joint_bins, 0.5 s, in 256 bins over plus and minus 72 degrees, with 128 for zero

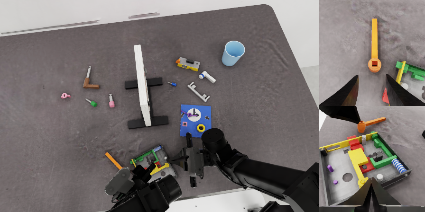R joints 28 95 23 28 -46 -37, 214 -47 26, 9 87 -49, 99 -10 0, 0. L joints -69 102 62 -63 -33 -111, 180 100 51, 43 38 -82, 64 -77 -2, 36. Camera 149 -6 747, 35 -4 -94, -14 -99 -1

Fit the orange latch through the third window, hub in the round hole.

128 128 129 127 127 127 0 128 128 128 129 128 128 109
